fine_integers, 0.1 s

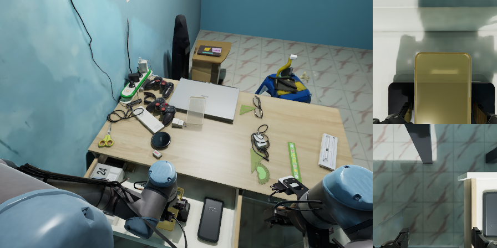R 345 -241 129, 0 0 -100, 2 100 0, 88. L 373 128 -66, 1 0 -100, 2 100 0, 88. Camera 151 7 762, 61 15 -78, 24 -97 1
34503,-24124,12851,327,31407,-20,8757,37341,12779,-6596,350,31364,45,8760

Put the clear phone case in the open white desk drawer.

34501,-24131,12823,320,31412,-34,8760,37611,12797,-2331,350,31361,43,8760
